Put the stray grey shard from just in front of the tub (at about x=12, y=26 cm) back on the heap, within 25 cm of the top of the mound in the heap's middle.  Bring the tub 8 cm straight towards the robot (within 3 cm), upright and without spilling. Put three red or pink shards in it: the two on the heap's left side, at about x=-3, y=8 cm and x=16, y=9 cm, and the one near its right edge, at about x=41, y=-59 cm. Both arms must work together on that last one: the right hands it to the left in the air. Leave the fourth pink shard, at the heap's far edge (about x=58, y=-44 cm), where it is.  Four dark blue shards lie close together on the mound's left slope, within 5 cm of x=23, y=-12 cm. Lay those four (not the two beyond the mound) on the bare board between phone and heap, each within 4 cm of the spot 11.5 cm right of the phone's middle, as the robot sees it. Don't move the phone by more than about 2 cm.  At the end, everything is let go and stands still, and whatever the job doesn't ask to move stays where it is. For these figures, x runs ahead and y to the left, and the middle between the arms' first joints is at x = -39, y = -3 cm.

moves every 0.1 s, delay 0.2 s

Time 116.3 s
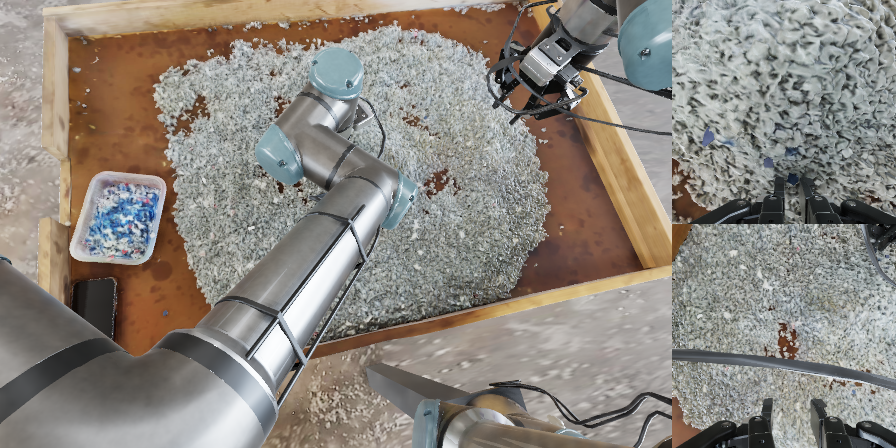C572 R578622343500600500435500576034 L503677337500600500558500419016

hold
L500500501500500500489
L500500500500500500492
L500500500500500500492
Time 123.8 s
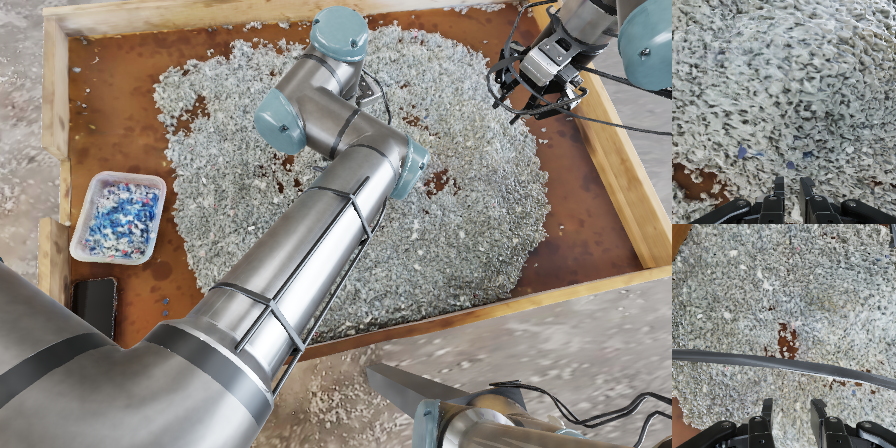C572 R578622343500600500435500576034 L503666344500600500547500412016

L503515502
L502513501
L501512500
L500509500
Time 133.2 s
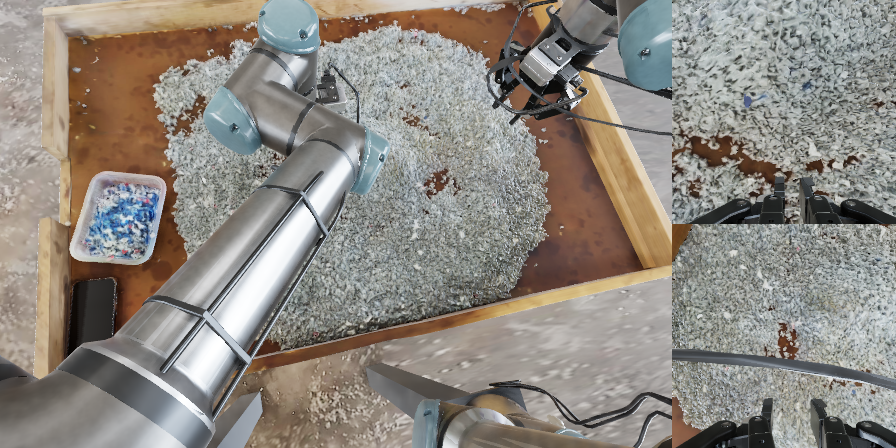C572 R578622343500600500435500576034 L489663344500600500521500402016

L522508525
L513509514
L507507507
L504505503
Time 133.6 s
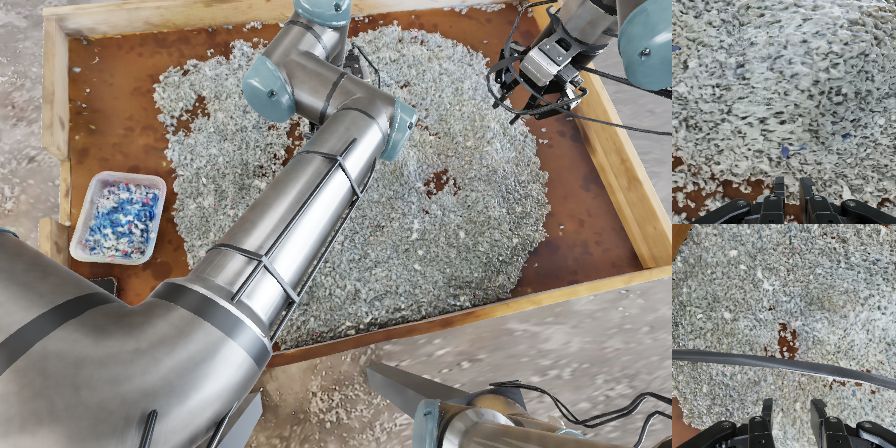C572 R578622343500600500435500576034 L498664355500600500521500402016

L503502502
L502501501
L502500501
hold
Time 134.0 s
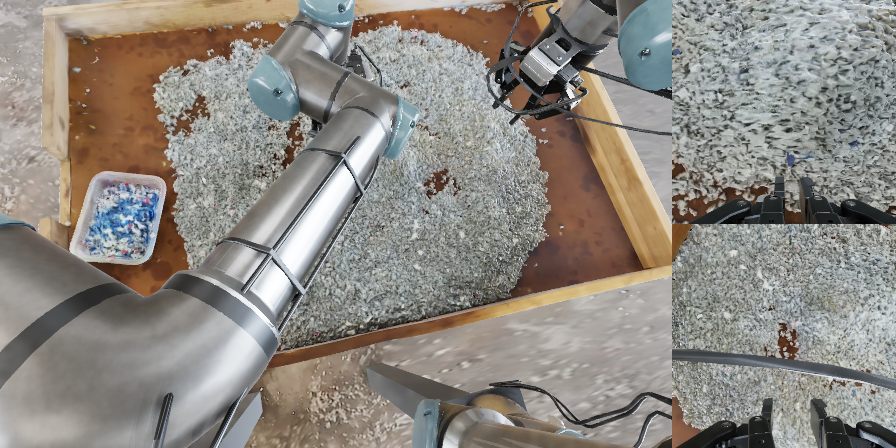C572 R578622343500600500435500576034 L499665356500600500521500402016

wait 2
L502503500
L503507499
L504512499500499500500
L505515500500498500500
L505517499
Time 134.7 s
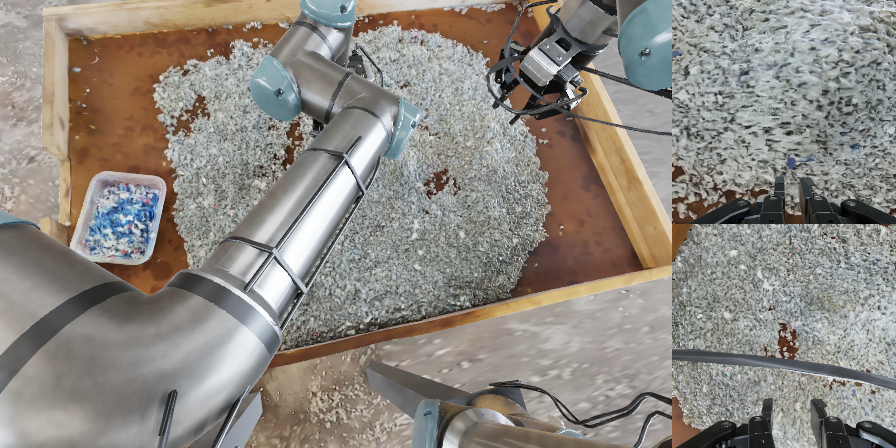C572 R578622343500600500435500576034 L499666357500600500521500402016

L505517499500497500500
L504514499
L503512499
L501510500
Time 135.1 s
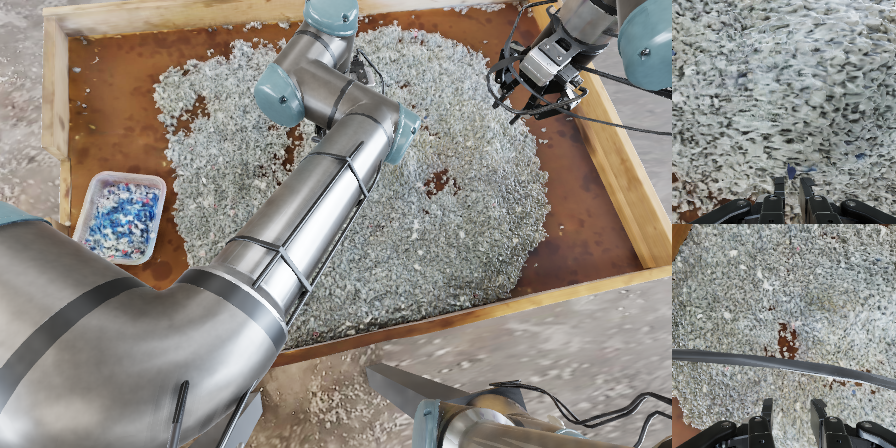C572 R578622343500600500435500576034 L501669357500600500522500402016

L501508500
L500506500
L500504499
L500503499
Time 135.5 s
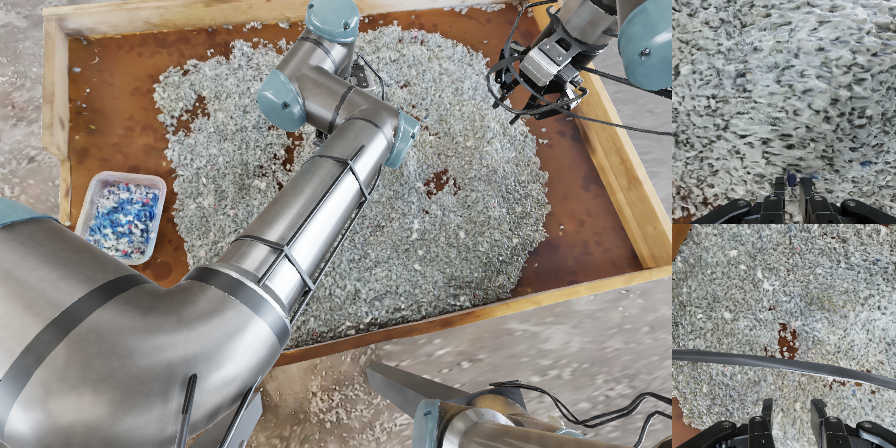C572 R578622343500600500435500576034 L501672357500600500523500403016

L500503499
L500502499
L499502499
hold
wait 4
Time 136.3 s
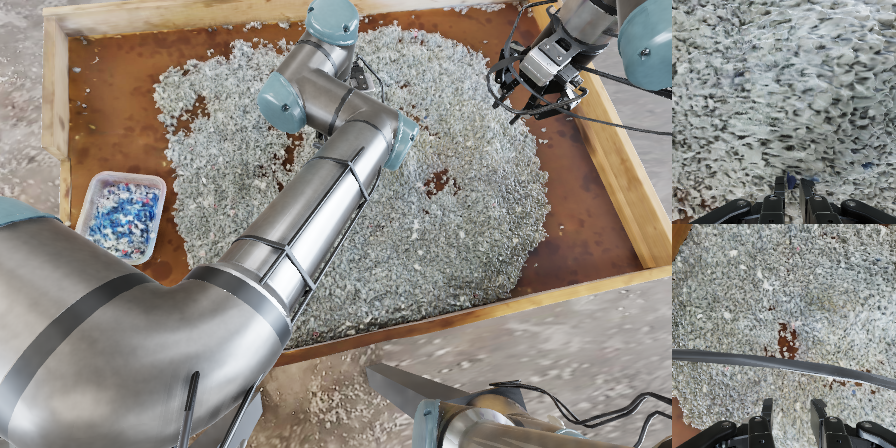C572 R578622343500600500435500576034 L501673357500600500523500403016

hold
L500501500
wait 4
L500501500500500500484
L500500500500501500484
L500500500500501500484
hold
L499500500500500500490
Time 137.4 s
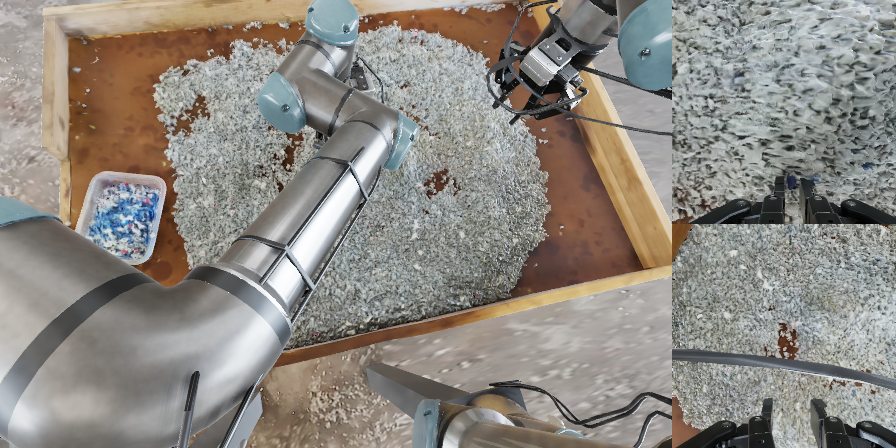C572 R578622343500600500435500576034 L501673357500600500523500403013

L499500500500500500493
L499500500500500500493
L500494500500500500493
L500488500
L491480491
L483473482
L467473465500499500493
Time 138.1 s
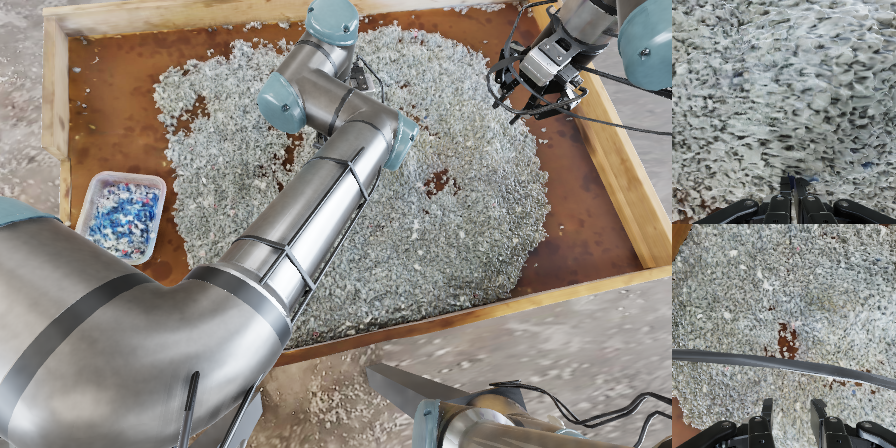C572 R578622343500600500435500576034 L501673356500600500523500403007

L452477449
L441483437500497500493
L433489428500497500493
L428493423500496499493
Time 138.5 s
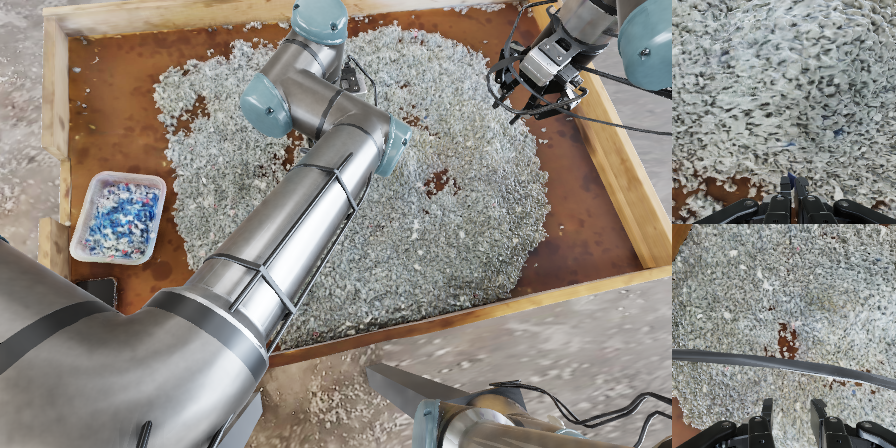C572 R578622343500600500435500576034 L495667349500600499523500403007

L426496421501496499493
L425497419501496499493
L425498419501496500493
L425498418500496500493
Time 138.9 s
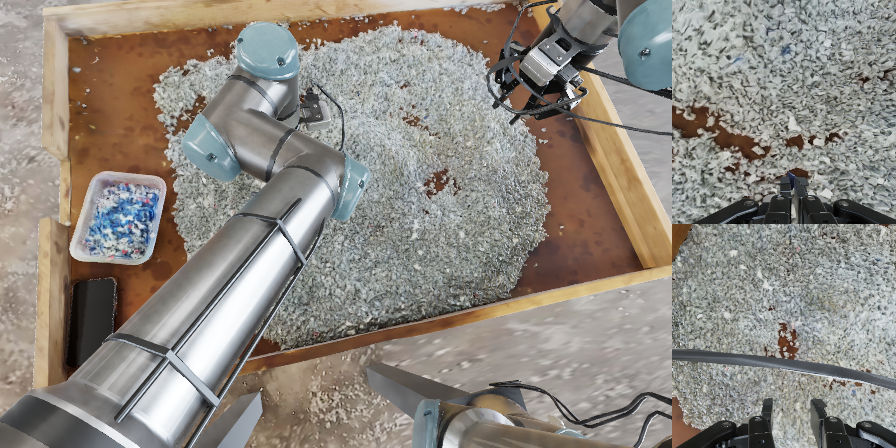C572 R578622343500600500435500576034 L478665331500600499526499403007

L425498418500496500493
L424498418500496500493
L424499418500496500493
L425499419500496500493
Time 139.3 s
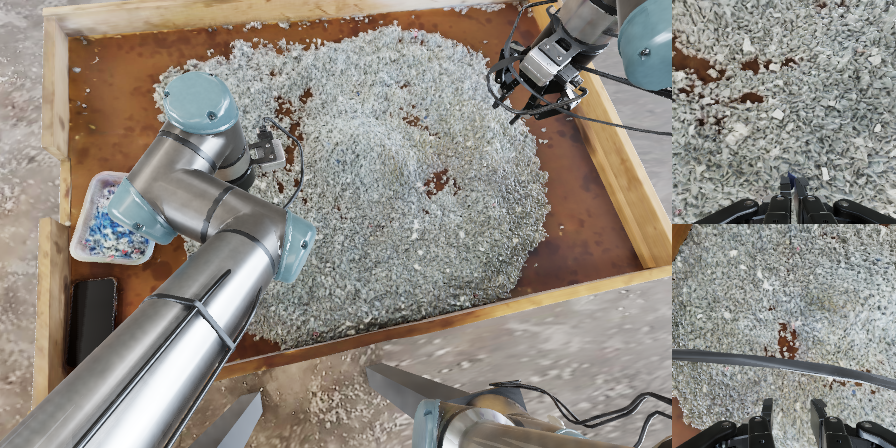C572 R578622343500600500435500576034 L461665311500600500529500404007

L425499419501496500493
L425502419501497500493
L425504419501497500493
L431516424
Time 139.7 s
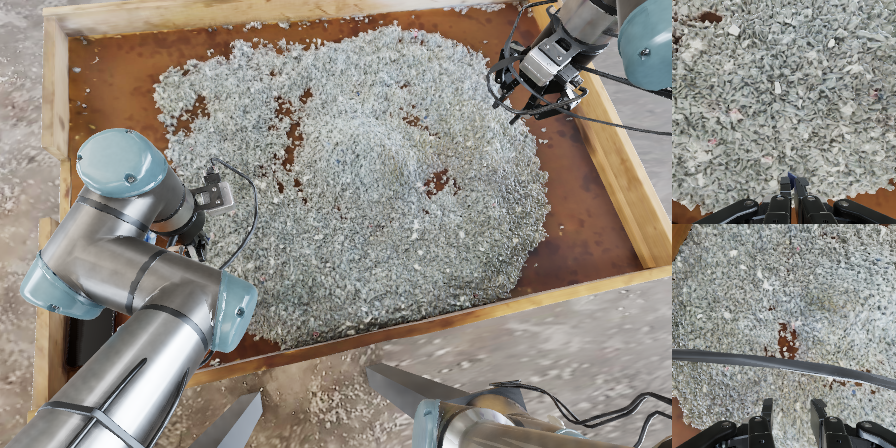C572 R578622343500600500435500576034 L442665291500600499532499405007

L436526430500497500493
L452535447
L465540462
L479537477
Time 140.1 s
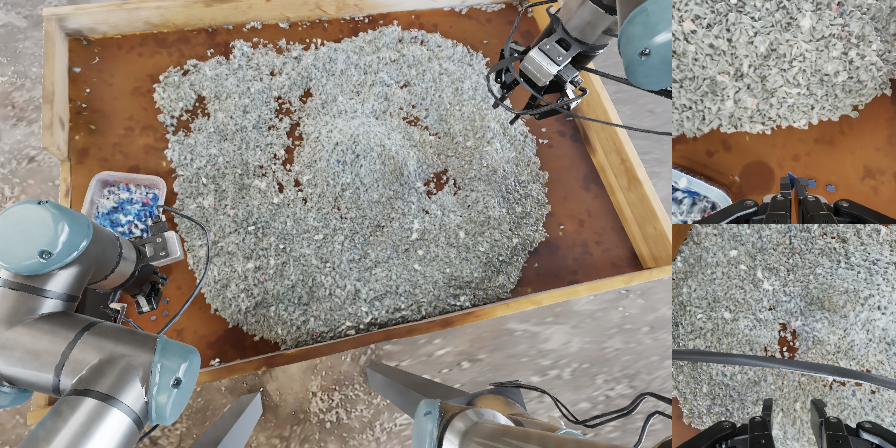C572 R578622343500600500435500576034 L426668273500600500534500406007

L488532487
L494524493
L497517496
L499510498500500500514
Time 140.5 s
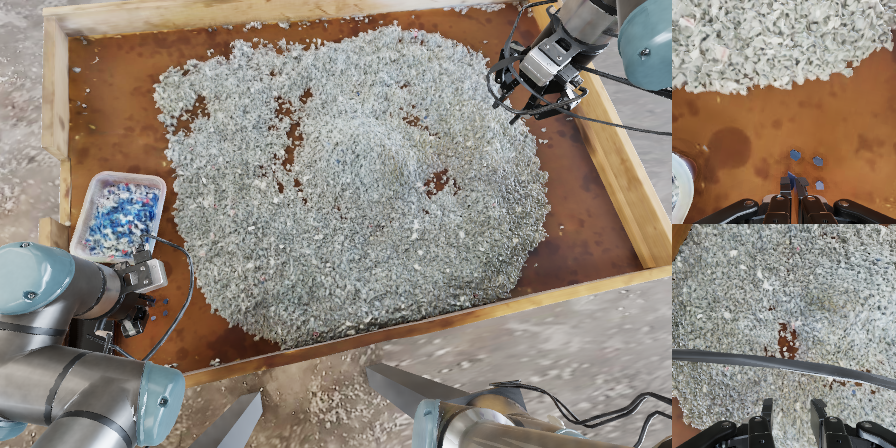C572 R578622343500600500435500576034 L420676266500600500535500406007

L500506499500500500509
L500503500500500500509
L500501500500500500509
L500501500500500500508
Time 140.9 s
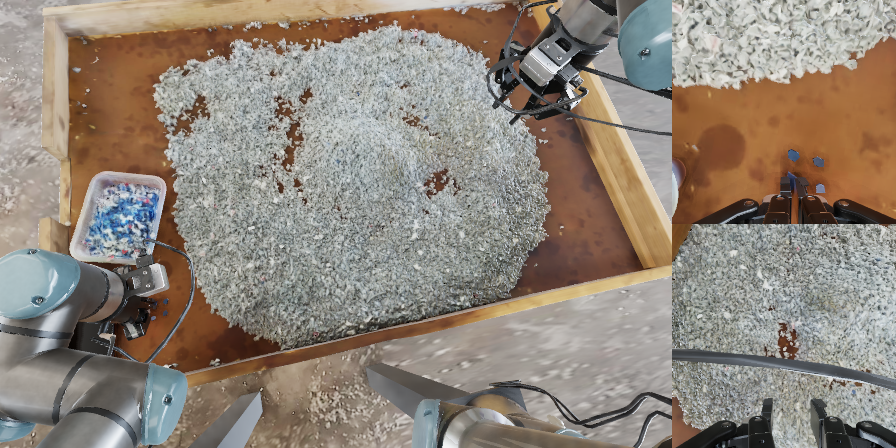C572 R578622343500600500435500576034 L419680265500600500535500406007

hold
hold
hold
L500494500
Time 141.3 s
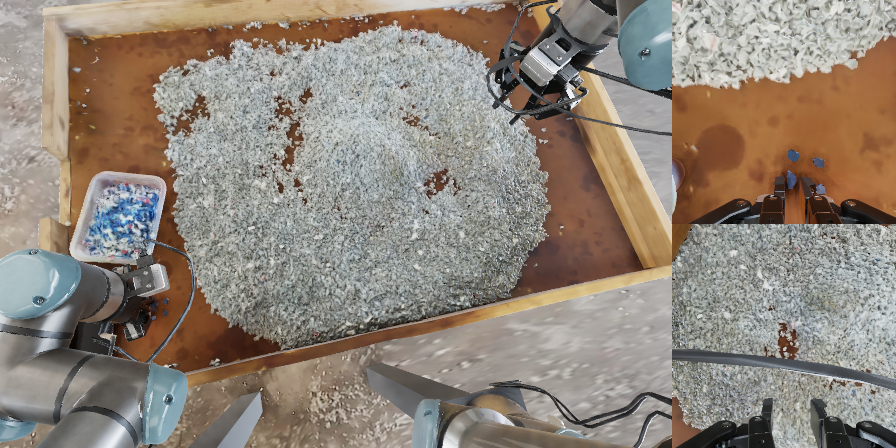C572 R578622343500600500435500576034 L419680265500600500535500406016

L500488500
L498470500
L497454501
L490437500
L484424498
L481425497
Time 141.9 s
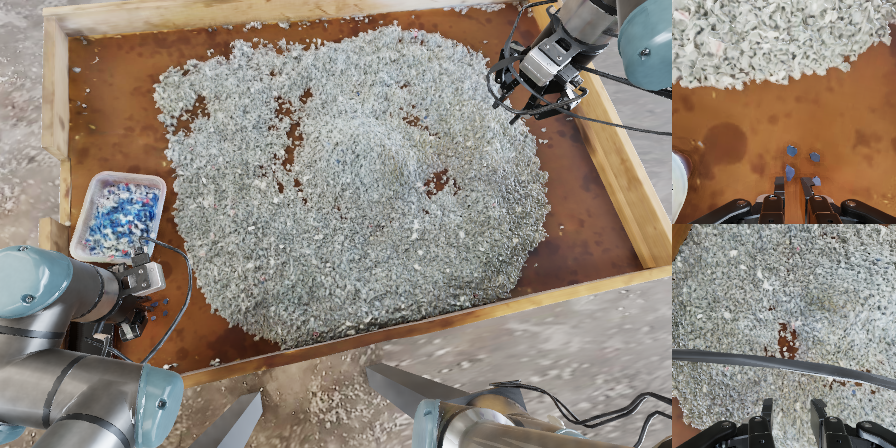C572 R578622343500600500435500576034 L419675265500600499535499406016

L480430496
L483443496
L486456497
L490469498
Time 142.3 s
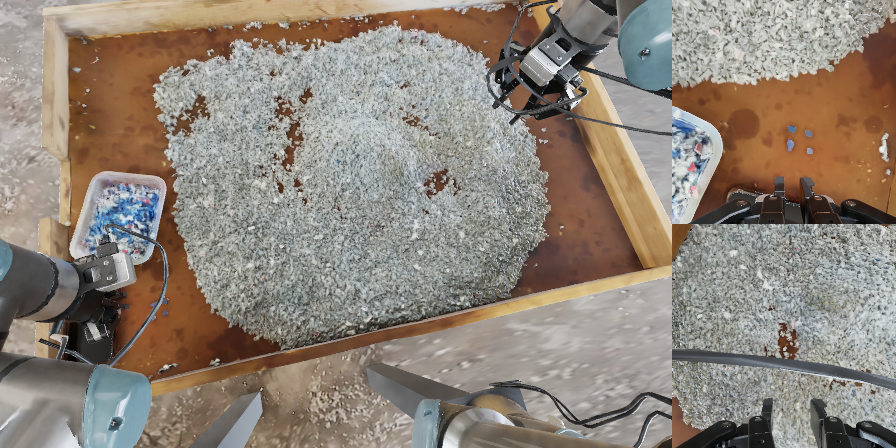C572 R578622343500600500435500576034 L415658264500600499535499406016

L493478499
L496486499
L498491500
L499495500
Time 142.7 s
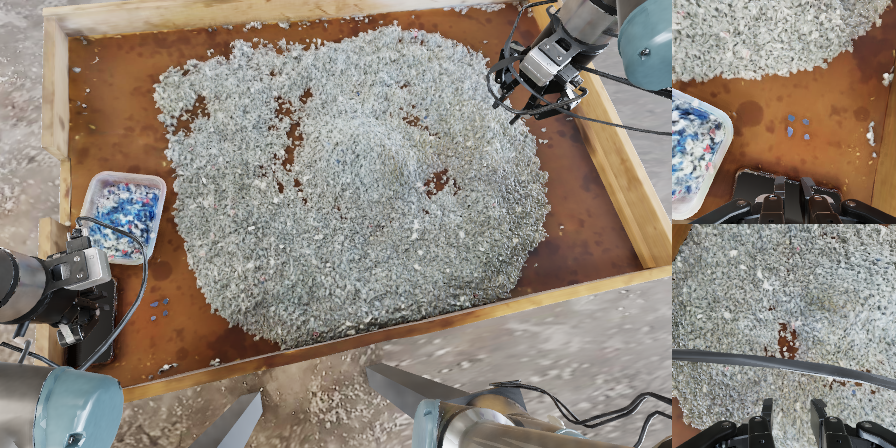C572 R578622343500600500435500576034 L412650264500600499535499406016

L499496500
L499497500
L499498500
hold
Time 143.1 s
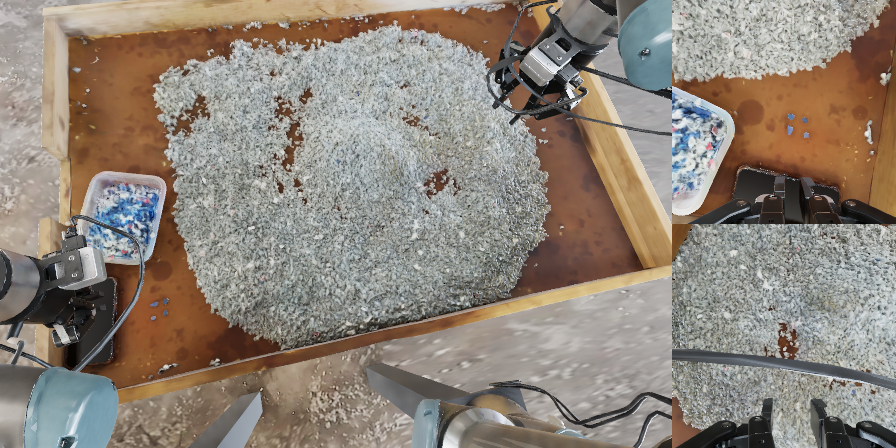C572 R578622343500600500435500576034 L412648264500600499535499406016

hold
hold
hold
hold
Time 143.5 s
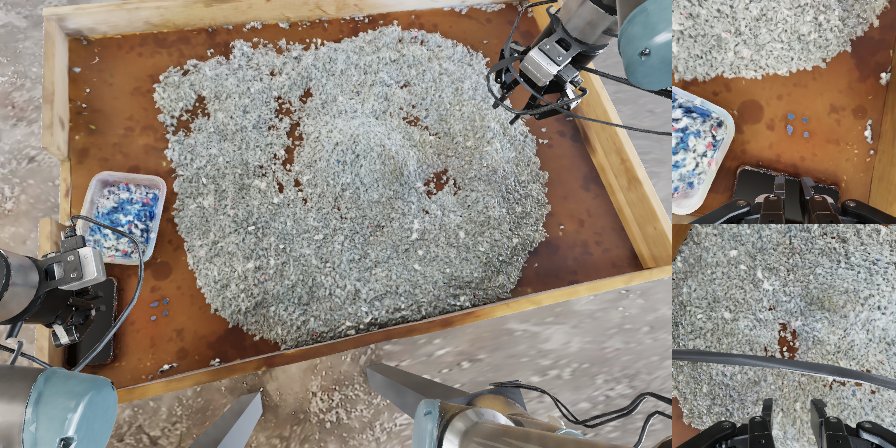C572 R578622343500600500435500576034 L412648263500600499535499406016

hold
hold
hold
hold
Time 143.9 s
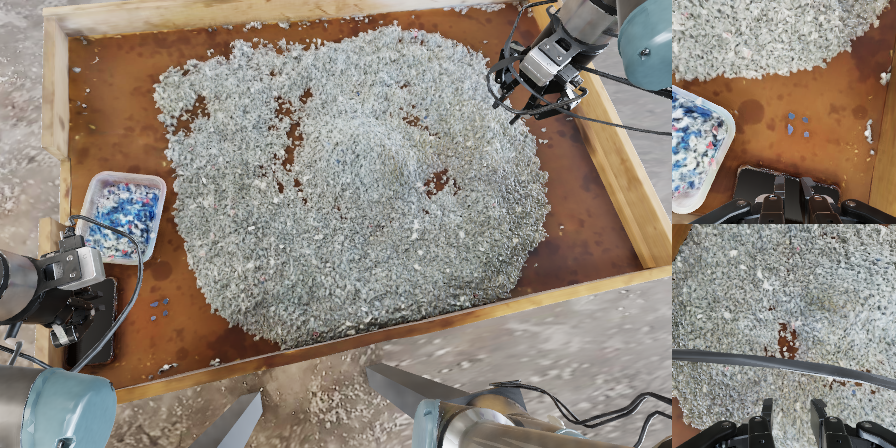C572 R578622343500600500435500576034 L412648264500600500535500406016

hold
hold
hold
hold
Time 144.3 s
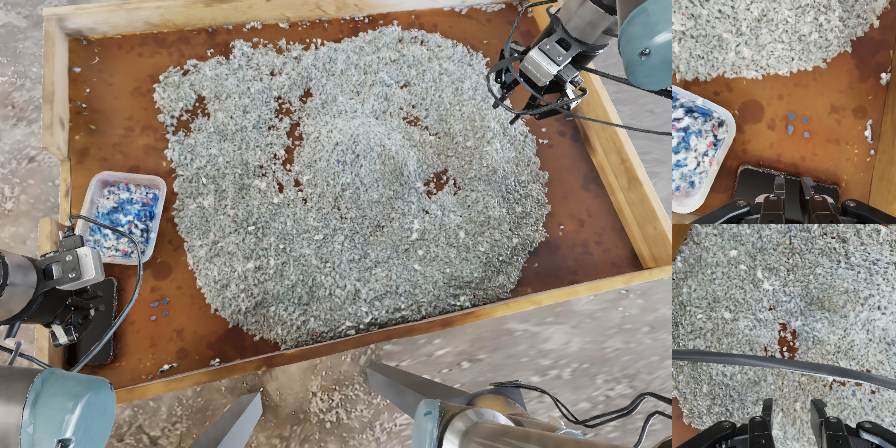C572 R578622343500600500435500576034 L412648264500600500535500406016

done
